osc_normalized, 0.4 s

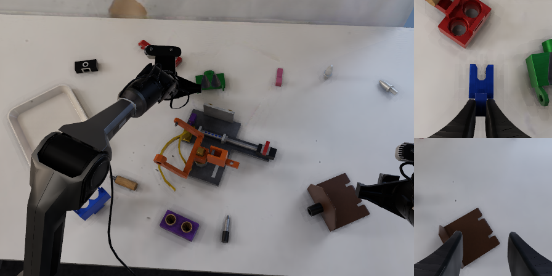R 225 -316 249, 61 -8 -79, -11 -99 2, 38. L 524 123 52, 50 -1 -87, -2 -100 -1, 9. Camera -1 -14 873, 43 4 -90, 6 -100 -2

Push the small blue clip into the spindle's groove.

[0.000, 0.000, 0.000, 0.000, 0.000, 0.000, 0.24, -0.001, 0.002, 0.002, 0.000, 0.000, 0.000, 1.00]
